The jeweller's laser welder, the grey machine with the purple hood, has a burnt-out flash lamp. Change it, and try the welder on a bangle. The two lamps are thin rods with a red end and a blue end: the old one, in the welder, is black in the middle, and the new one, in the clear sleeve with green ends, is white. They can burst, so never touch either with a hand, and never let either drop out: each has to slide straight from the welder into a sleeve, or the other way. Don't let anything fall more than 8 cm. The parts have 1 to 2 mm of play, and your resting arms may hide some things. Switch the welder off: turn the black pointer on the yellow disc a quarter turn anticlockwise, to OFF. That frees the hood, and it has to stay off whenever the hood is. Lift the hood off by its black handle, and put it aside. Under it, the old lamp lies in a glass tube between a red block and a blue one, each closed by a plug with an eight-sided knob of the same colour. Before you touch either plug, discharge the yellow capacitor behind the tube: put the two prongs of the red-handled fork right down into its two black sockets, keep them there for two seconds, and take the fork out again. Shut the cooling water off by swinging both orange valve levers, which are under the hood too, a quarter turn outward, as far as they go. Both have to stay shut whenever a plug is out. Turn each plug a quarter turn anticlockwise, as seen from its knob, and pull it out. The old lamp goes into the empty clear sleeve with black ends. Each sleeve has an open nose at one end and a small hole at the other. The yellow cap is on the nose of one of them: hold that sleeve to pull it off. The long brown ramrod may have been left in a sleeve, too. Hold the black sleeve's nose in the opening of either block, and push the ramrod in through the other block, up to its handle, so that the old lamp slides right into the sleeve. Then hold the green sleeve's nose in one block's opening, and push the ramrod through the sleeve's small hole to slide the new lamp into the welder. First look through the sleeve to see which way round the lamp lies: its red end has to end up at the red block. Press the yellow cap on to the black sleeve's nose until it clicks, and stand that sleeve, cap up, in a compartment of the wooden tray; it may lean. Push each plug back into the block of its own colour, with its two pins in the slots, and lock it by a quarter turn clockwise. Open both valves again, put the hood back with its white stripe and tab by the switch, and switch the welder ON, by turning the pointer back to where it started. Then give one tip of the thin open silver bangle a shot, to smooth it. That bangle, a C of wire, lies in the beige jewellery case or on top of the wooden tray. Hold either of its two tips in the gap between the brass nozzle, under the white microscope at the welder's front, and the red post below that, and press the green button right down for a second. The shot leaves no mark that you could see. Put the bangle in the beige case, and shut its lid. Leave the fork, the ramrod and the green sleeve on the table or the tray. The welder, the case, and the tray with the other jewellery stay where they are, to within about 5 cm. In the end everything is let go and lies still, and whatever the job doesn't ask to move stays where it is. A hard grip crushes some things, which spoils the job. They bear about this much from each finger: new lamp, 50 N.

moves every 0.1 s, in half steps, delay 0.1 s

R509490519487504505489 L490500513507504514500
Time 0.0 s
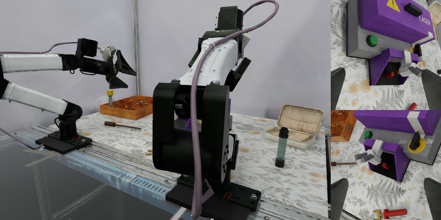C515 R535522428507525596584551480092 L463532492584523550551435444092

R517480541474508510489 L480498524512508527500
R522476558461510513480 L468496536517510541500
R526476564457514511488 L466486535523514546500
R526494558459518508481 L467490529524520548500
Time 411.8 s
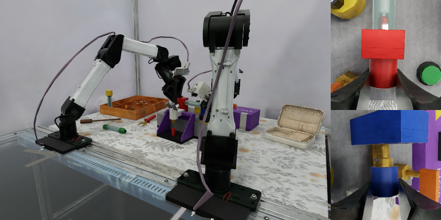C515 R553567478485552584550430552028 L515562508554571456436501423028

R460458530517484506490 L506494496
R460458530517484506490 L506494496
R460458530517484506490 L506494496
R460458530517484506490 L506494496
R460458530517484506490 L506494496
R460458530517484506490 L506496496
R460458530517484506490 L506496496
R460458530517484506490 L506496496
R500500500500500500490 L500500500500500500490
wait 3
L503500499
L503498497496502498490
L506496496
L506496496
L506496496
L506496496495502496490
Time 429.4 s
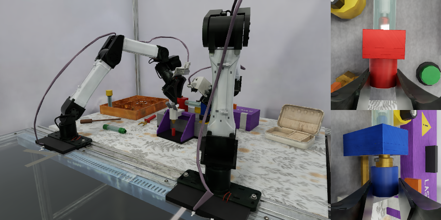C515 R551561479477546586547428551028 L515562508554571455436499423028

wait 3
R498502499
R495504502
R494504504498500499490
R490504507
R490504508
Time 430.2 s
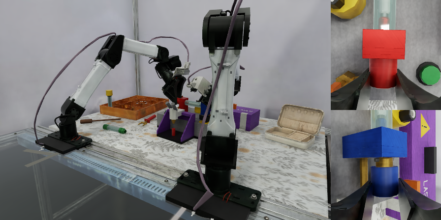C515 R550561480477545586546427551028 L515562508554571455436499423028

R489502510
R488498512
R488498512498500499490
R491498509
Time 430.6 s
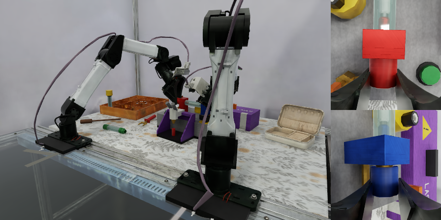C515 R549562481477546586546428551028 L515562508554571455436499423028

R495498506
R493498506
R493498506
R493498506
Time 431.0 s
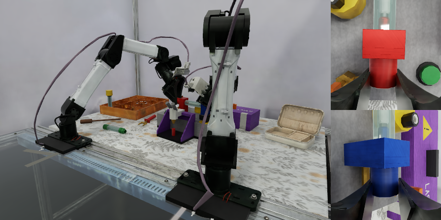C515 R549562481478547586547428551028 L515562508554571455436499423028

R493498506
R493498506
R493498506
R495498506
R495498506
R495498506
R493498506
R495498506
R494498504491498509490 L503496499504502495490
R494500504482498516490 L505496498508502493490
R494500504474498523490 L505498498512502488490
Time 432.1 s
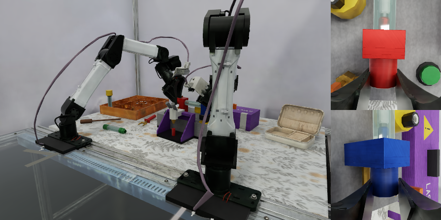C515 R548562481478549585548430553028 L515562508554570454436499423028

R494502504472496529490 L504496500521502488490
R492500503470494532490 L504496500524502487490
R492502503472494533490 L504496500525500487490
R492502503472494533490 L504496500527500488490
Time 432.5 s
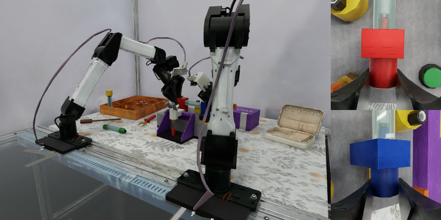C515 R548562481472559576556446563028 L515563508559567456436506423028

R492500503472496533490 L504496500529500489490
R493500501472496533490 L504496502529500489490
R492500503472496533490 L504496502530498492490
R492500503474496534490 L504496502534498489490
